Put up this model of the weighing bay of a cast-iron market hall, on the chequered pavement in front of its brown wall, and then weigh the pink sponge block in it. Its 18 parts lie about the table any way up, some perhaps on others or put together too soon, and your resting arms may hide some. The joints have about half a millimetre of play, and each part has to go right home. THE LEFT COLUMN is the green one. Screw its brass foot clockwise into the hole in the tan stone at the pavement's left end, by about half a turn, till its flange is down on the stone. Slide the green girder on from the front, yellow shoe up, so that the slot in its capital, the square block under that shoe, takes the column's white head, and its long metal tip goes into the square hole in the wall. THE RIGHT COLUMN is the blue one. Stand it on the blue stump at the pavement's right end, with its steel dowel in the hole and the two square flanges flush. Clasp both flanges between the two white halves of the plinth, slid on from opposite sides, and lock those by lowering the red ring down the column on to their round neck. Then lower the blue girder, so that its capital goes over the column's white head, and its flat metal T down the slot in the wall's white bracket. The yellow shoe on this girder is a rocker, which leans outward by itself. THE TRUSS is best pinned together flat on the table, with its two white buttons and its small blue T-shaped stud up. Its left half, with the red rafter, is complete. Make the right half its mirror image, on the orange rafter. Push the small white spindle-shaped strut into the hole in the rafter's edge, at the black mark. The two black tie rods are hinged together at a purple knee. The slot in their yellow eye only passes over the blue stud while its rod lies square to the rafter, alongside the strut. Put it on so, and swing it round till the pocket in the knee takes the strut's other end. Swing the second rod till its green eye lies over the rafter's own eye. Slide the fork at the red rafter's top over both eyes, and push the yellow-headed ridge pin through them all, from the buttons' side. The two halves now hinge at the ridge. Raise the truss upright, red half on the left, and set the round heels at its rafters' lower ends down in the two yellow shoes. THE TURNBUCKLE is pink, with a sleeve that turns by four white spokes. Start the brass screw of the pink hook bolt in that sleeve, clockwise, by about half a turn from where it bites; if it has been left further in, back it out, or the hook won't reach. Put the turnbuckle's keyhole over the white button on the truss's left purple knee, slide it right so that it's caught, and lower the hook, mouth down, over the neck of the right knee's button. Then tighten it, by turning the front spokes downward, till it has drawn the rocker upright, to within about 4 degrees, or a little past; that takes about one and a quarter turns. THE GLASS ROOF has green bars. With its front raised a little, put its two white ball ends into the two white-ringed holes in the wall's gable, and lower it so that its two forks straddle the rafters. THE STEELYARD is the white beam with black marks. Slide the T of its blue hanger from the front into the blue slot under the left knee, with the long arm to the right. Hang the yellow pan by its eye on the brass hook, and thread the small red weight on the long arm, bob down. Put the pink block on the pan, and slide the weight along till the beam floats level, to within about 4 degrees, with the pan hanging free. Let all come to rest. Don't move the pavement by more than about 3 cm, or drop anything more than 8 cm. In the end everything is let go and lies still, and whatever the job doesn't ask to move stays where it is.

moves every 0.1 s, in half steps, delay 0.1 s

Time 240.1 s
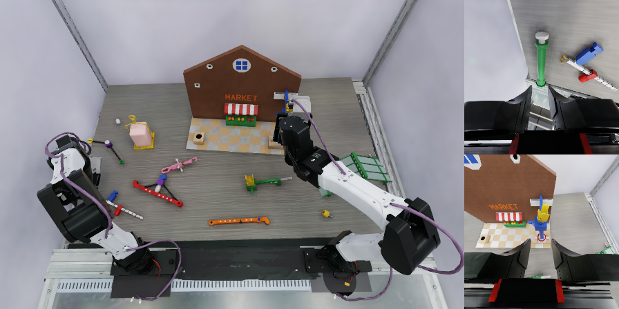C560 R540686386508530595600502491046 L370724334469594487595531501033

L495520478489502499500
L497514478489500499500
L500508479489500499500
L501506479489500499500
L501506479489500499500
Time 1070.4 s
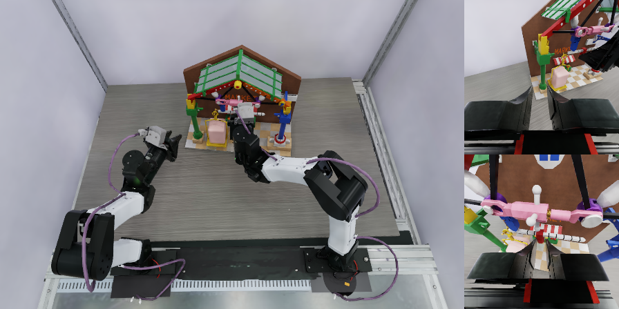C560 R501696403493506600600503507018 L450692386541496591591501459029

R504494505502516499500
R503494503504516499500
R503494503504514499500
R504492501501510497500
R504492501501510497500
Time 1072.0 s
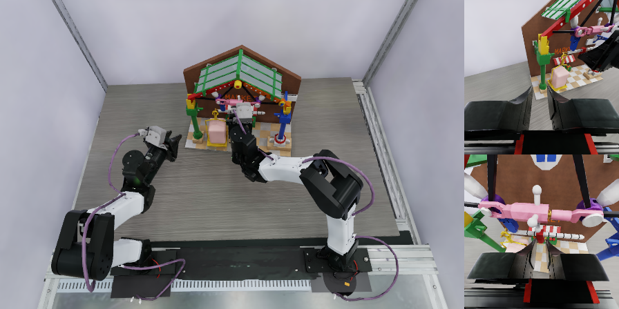C560 R501696404498504600600503501018 L450692386541496591591501459029

R503494501
R503494501
R503494501
R503494501
R503494501
R503494501
R503494501
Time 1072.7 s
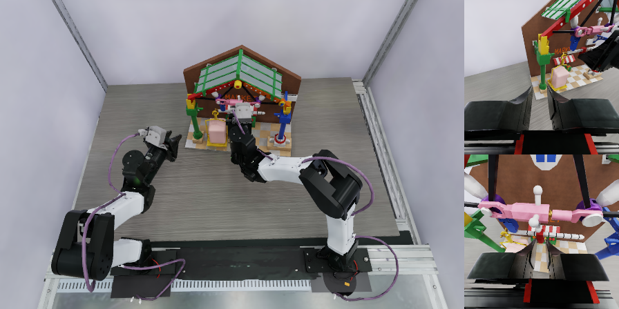C560 R501696404500504600600502500018 L450692386541496591591501459029

R503494501
R503494501
R503494501
R503496501
R503496501
R503496501
R501496502
R503496501
R503496501
R504496501
R506496500
R508496499
R508498499
R510498499
R510498499
R512498498
R514500498
R516500499500502500500
R516500499
R518502498
R518502498
R520502498
R520502498
R520502498
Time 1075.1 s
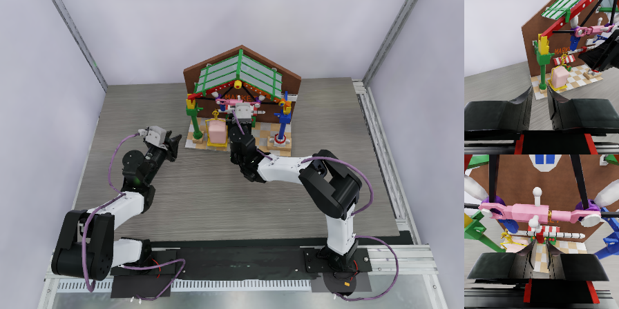C560 R501696404500503600600502500018 L450692386541496591591501459029

R520502498
R520502498
R518502498
R516502499
R513500500
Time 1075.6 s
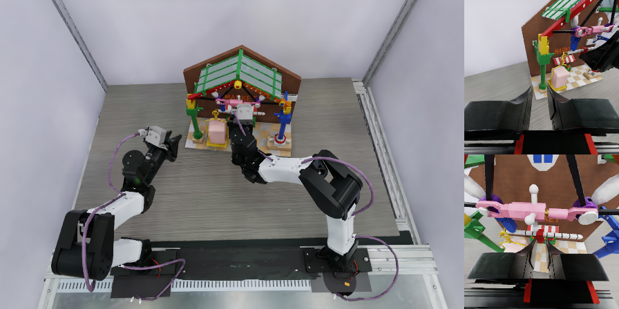C560 R502696404501503600600503499018 L450692386541496591591501459029

R508500499
R508500499
R506498500
R506498500
R506498500
R506498500
R506498500
R504498501
hold
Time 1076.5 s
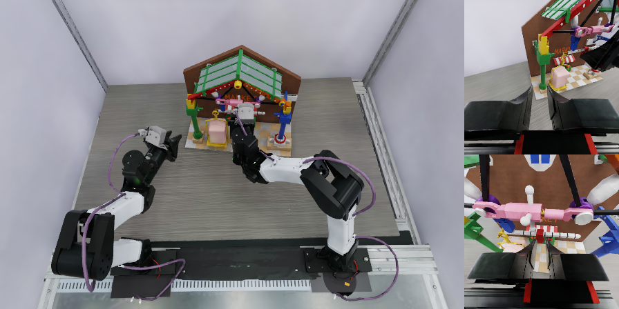C560 R503696404501503600600503499018 L450692386541496591591501459029

hold
R502504499
R502504499
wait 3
R504502499
R506502500
R508502499
R508502499
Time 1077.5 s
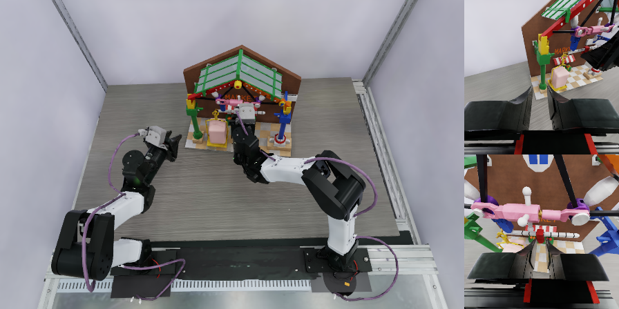C560 R504695404501503600600502499018 L450692386541496591591501459029

R508502499
R508502499
R508502499
R508502499
R506502500
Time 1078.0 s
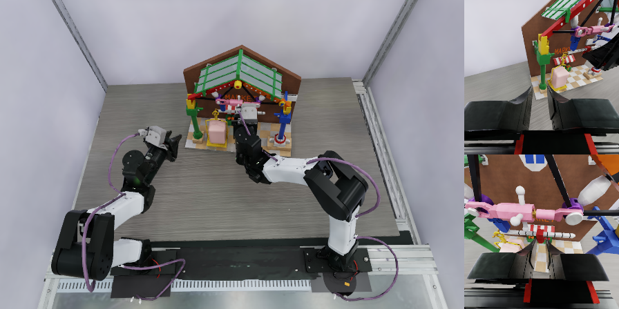C560 R506696403501504600600502499018 L450692386541496591591501459029

R506500500
R506500500
R506498500
R504498501
hold
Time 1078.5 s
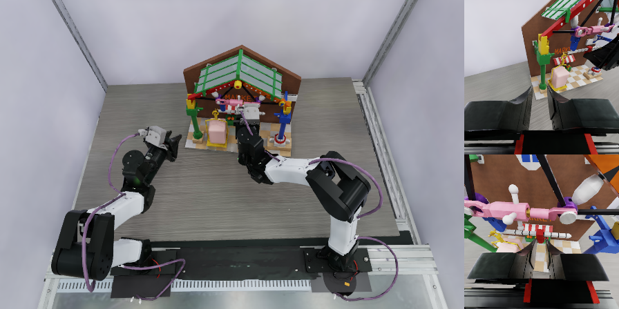C560 R508696403502504600600501498018 L450692386541496591591501459029

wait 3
R500498500
R502498499
R506498498
R508498498
R508498499
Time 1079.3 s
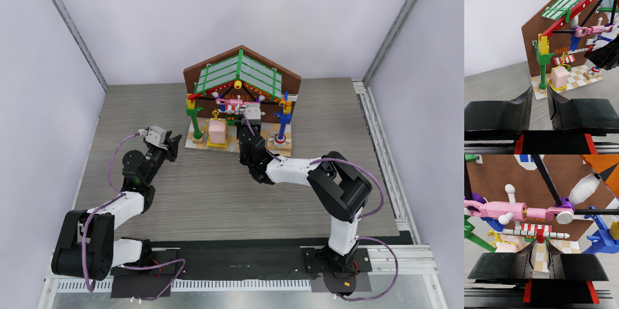C560 R509696403501504600600501499018 L450692386541496591591501459029

R506498500
R506498500
R506498498
R506498498
R506498498
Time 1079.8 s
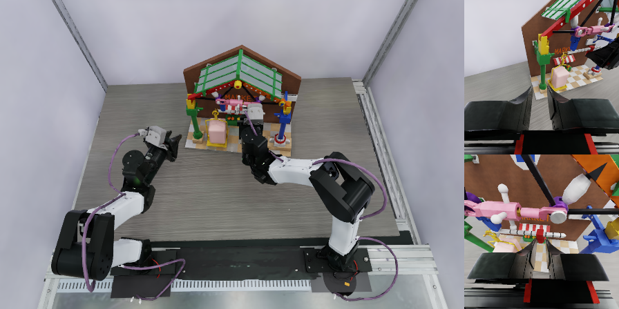C560 R510696403501504600600501499017 L450692386541496591591501459029

R506498498
R506498500
R506498500
R506498498
R506498498
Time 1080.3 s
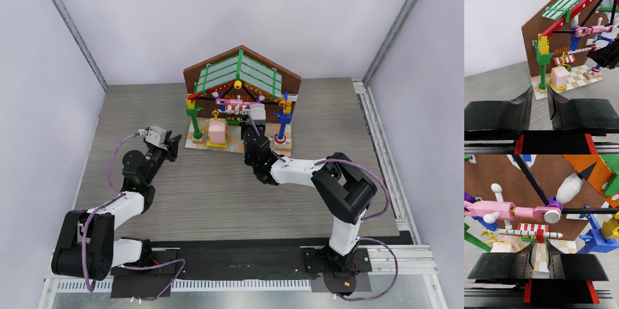C560 R512696403501504600600502499017 L450692386541496591591501459029

R508498498
R504498499
hold
hold
R496496499
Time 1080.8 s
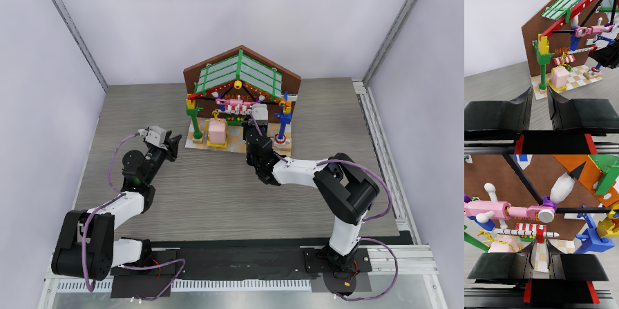C560 R514696403502504600600501498017 L450692386541496591591501459029

R496496499
R496496499
R496496499
R496496499
R496496499
R496496499
R496496499
R496496499
R496498499
R500500500500500500518
R506500500500502500518
R504500501500502500515
R495498497
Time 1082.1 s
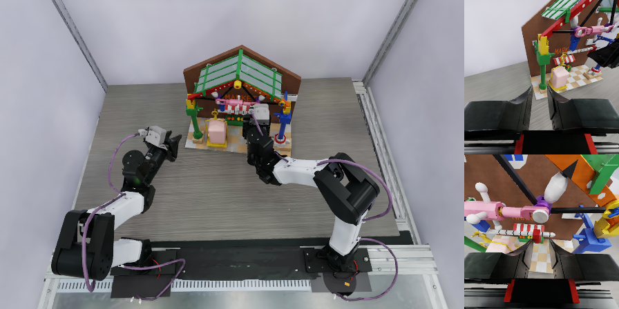C560 R515697403504505600600501496034 L450692386541496591591501459029

R491496497
R491496497
R491496497
R491498497
R491496497
R491498497
R491498497
R491496497
R491496497
R491498497
R491496497
R491496497
R491496497
R490498489
R488500483
R488500475
R488502470
R491502478
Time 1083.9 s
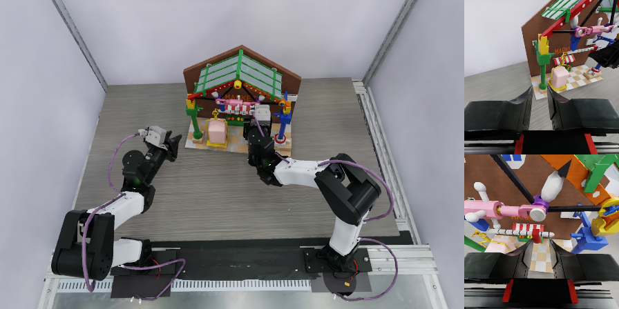C560 R516696402504504600600501496035 L450692386541496591591501459029

R491502480
R491502480
R487502479
R482500476
R477498476501494502500
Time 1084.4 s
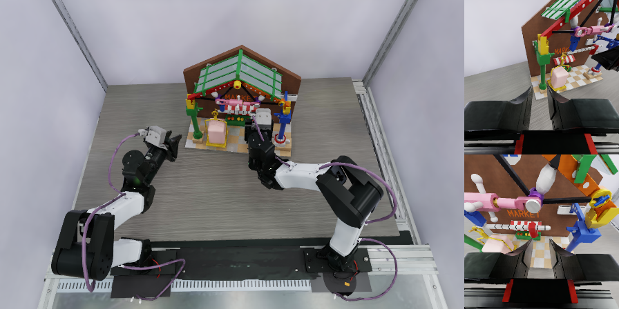C560 R517697399506505600600500494035 L450692386541496591591501459029

R477498476501494502500
R479498481501494502500
R479496488501494504500
R480498492501494502500
R480498492501492502500
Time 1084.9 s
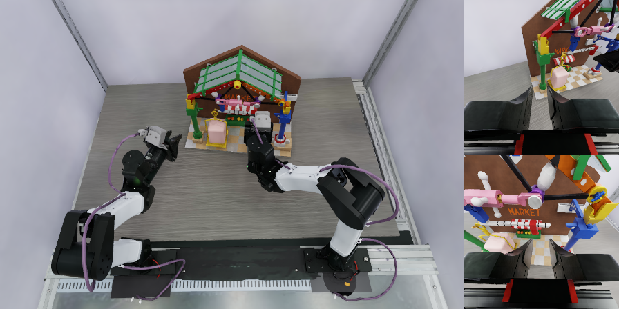C560 R517697397507505600600500493035 L450692386541496591591501459029

R479498492501492502500
R479498492501492502500
R479498492501492502500
R479498492501492504500
R479498492501492502500
R479498492501492502500
R479496492501492504500
R479496492501492504500
R479496492501492504500
R475486468501492502500
R472474446501492502500
R469452430501494502500
R474438431501500502500
R478426446499506498500
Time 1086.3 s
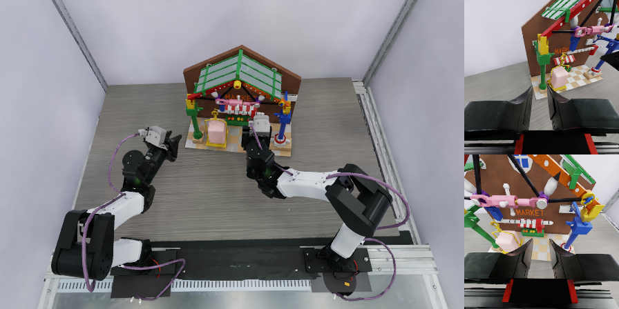C560 R514691389504502600600503496035 L450692386541496591591501459029

R481420460498510494500
R478406471499512492500
R477398474499512492500
R478398471499512490500
R478402471498510488500
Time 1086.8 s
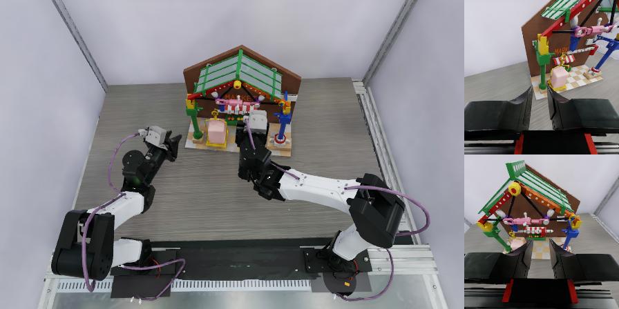C560 R510672382509499600599506491035 L450692386541496591591501459029

R484438478496508487500
R491472486496504487500
R496500493494502487500
R492506496494498489500
R489504497495496491500
